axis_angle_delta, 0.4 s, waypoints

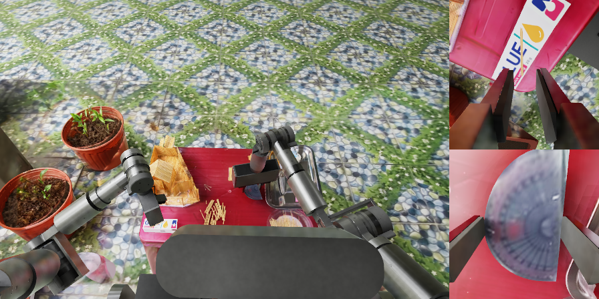R 584 -51 43, 14 4 -99, 23 -97 0, 56. L 435 278 94, 0 1 -100, -87 -49 -1, 16. Camera -37 25 987, 65 2 -76, 3 -100 0

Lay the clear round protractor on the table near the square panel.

right position: -0.8 2.2 -2.0; rotation: 0.00 -0.06 1.00 16.6; gripper: 5.4
left position: -0.1 0.1 -0.3; rotation: -0.33 0.87 0.36 0.2; gripper: 1.5
